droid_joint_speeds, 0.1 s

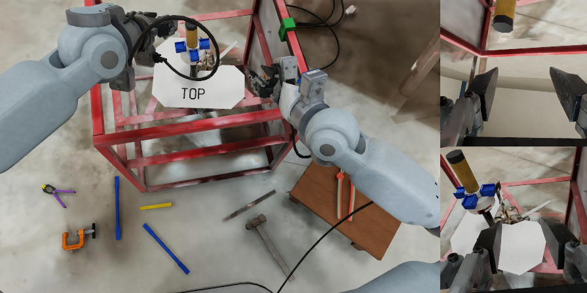R joints 30 17 -49 120 122 -29 42, 586 -210 646, 83 25 -49, 21 -97 -14, 41. L joints -65 -61 84 -85 34 -28 33, 691 -2 736, 73 -36 -58, 36 92 -12, 52. Camera 170 -26 1297, 32 -9 -94, -14 -99 5

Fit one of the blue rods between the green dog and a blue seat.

[0.21, -0.15, 0.16, 0.55, 0.86, -0.03, 0.49, 0.60, 0.00, 0.00, 0.00, 0.00, 0.00, 0.00, 0.00, 0.49]
